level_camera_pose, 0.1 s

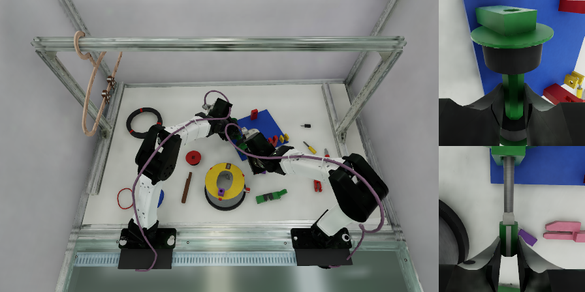R 108 914 443, -21 84 51, 91 -2 41, 20. L 39 915 596, 37 80 46, 77 -55 33, 22. Camera 969, -3 86 51, 100 4 0
R527729361479584551591498541020 L510729399537580546577445533022

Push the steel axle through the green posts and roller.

R525728364477583551591500541006 L510729399537580546577445533009
